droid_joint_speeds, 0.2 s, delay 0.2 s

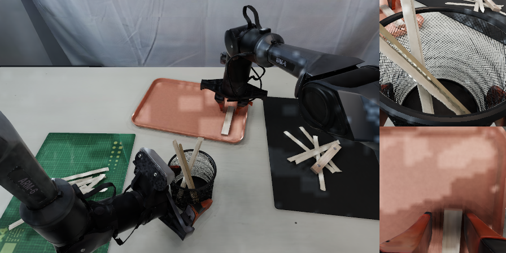R joints 21 146 -125 -3 64 36, 514 -116 18, 20 0 -98, -24 -97 -5, 27. L joints -41 120 -25 5 -65 -3, 256 -7 36, 56 -72 -42, -79 -61 0, 86. Camera -12 -14 483, 70 1 -72, 0 -100 -1

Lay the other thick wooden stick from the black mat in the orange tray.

[-0.03, -0.48, 0.36, -0.01, 0.01, -0.52, 0.72, 0.00, 0.00, 0.00, 0.00, 0.00, 0.00, 0.21]
